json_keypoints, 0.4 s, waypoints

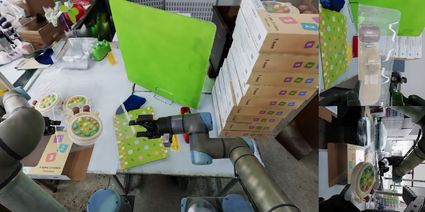R 267 161 341, -1 98 -22, 0 22 98, 88. L 316 535 267, 14 -98 -15, 5 -14 99, 42. Camera -131 14 997, 62 5 -78, 5 -100 -2
{"right": {"points": [267.7, 44.0, 367.0, 267.0, 149.2, 288.1, 267.0, 172.9, 393.1]}, "left": {"points": [298.4, 652.4, 284.1, 317.4, 530.6, 297.3, 314.1, 539.4, 235.7]}}

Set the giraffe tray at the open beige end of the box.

{"right": {"points": [267.5, 44.0, 366.9, 266.9, 149.3, 288.1, 266.7, 172.8, 393.1]}, "left": {"points": [298.1, 655.2, 275.8, 308.4, 535.0, 277.0, 307.3, 537.4, 251.6]}}
